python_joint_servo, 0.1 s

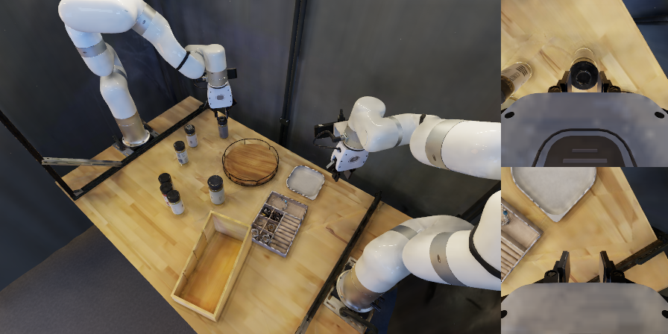R joints 156 26 -205 30 -15 53 1, 249 -329 170, 0 0 -100, 80 -61 0, 37. L joints 57 -5 -16 40 -4 43 -94, 267 238 134, 0 -1 -100, 75 -66 0, 35. Camera -386 -436 895, 50 40 -77, 62 -79 0
right.servo_j([2.726, 0.450, -3.584, 0.519, -0.268, 0.927, 0.010])
right.gripper.move(0.037)
left.servo_j([0.991, -0.088, -0.279, 0.692, -0.071, 0.746, -1.641])
left.gripper.move(0.035)

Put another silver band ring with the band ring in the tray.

left.servo_j([0.992, -0.082, -0.278, 0.691, -0.068, 0.742, -1.641])
left.gripper.move(0.036)
